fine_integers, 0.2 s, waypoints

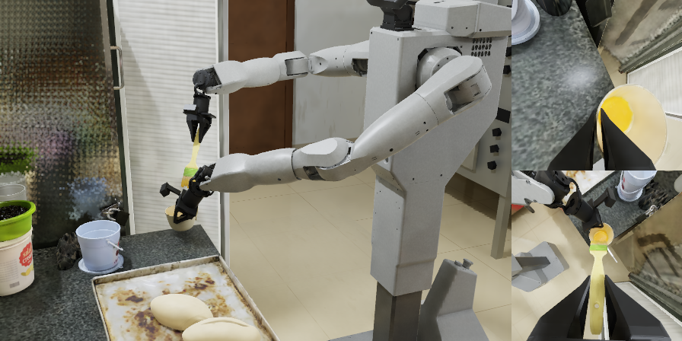R 634 -376 299, 25 36 -90, 81 -59 -1, 22. L 749 -232 69, 44 -39 -81, -38 -90 22, 8. Base. Camera 1110 1569 909, -32 -88 -34, -94 34 0
63353,-37612,29917,-25576,-12934,-5895,2233,74859,-23162,6911,26770,-4537,7447,830,0,0,0

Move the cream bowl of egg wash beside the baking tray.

63323,-37639,29903,-25577,-12933,-5892,0,75081,-22222,9433,26783,-4420,7580,0,-3,0,5
